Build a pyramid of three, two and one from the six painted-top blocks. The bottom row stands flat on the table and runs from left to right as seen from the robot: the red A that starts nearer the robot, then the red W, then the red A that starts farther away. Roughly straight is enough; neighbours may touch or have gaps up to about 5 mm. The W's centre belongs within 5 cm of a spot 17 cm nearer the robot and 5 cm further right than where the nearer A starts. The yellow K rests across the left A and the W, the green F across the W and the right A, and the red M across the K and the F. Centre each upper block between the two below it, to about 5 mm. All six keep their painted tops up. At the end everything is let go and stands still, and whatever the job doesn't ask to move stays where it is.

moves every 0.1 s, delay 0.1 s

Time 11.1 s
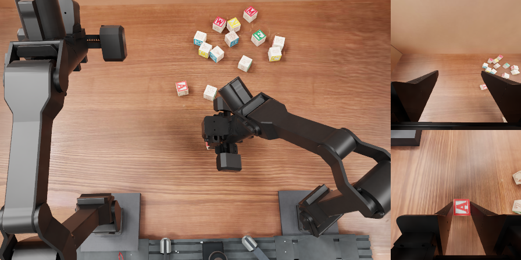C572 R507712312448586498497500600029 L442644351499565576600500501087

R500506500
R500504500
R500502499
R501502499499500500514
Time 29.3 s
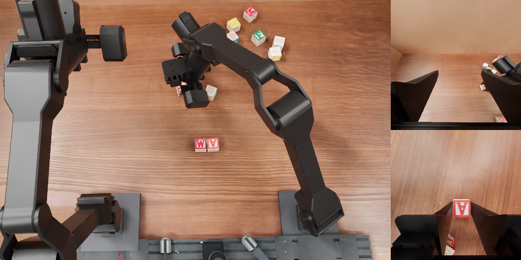C572 R486716353463592492476499597030 L442644351499565576600500501087

R500477499500500500495
R500476498500500500495
R501476493500500500506
R501475488
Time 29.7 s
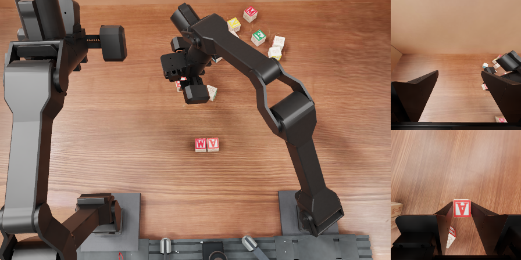C572 R486708352463593491476500597030 L442644351499565576600500501087

R501485492
R501495498
hold
hold
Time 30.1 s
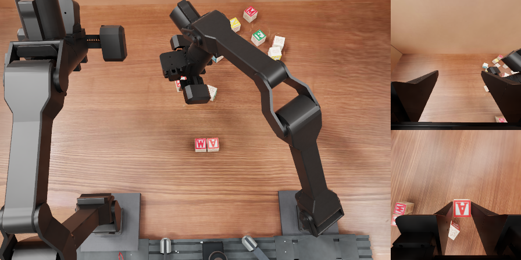C572 R487703350463592491476500597030 L442644351499565576600500501087

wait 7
R499500497
R497500490500501500500
R496498481500503500500
R495499471500505500500
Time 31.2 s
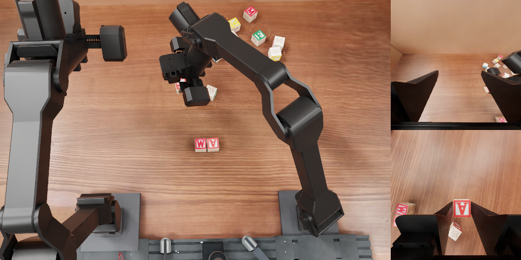C572 R486703347463593492477500597030 L442644351499565576600500501087

R496500465500505500500
R499501459500506500500
R501502456500507500500
R504504455500507500500
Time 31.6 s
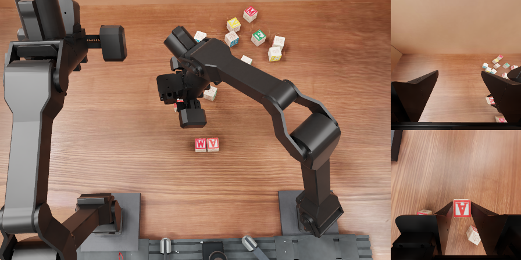C572 R486703333463593495484499599030 L442644351499565576600500501087

R506506457499506501500
R509506462499506501500
R509507467500505501500
R508505475500504501500
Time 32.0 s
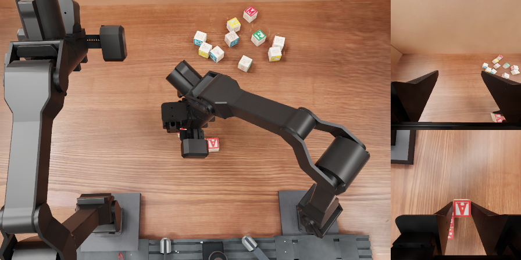C572 R488705318462593497492500600030 L442644351499565576600500501087

R505504485
R502501494
hold
hold
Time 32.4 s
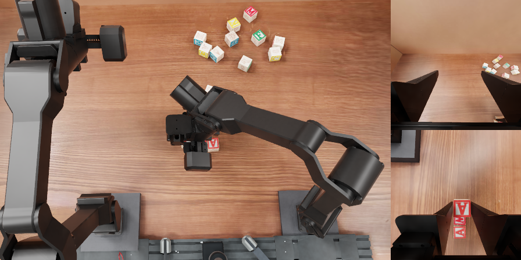C572 R491706311462592498496500600030 L442644351499565576600500501087

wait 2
R500503500
R500507501
R500512500
R500514500
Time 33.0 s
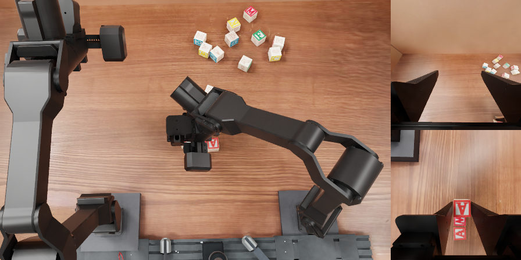C572 R491708311462592499496500600030 L442644351499565576600500501087

R500509500
R500509500
R501511500
R502513500
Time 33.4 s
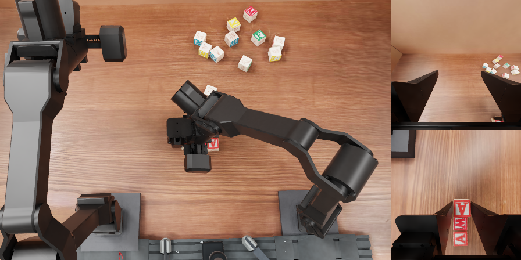C572 R491712311462592499496500600030 L442644351499565576600500501087

R502511501
R501508500
R500505500
R500504500
